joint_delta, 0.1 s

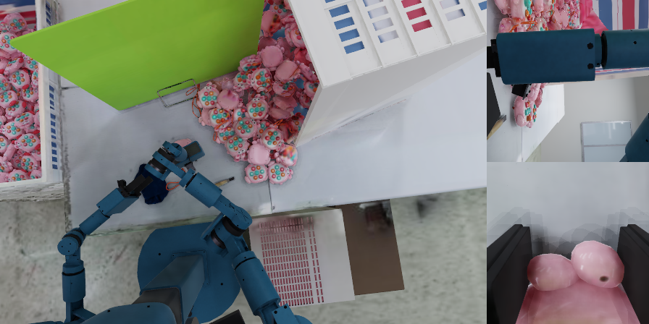R joints 143 -110 47 50 24 -102 25, 506 -121 19, -1 0 -100, -37 93 0, 40. L joints -73 -112 111 -115 -51 48 -19, 439 17 153, 56 -83 1, 0 0 100, 72. Camera 343 -318 1206, 11 -1 -99, -11 -99 0

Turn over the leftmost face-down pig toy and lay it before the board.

R520499511535509450510460 L499496503502510499499500
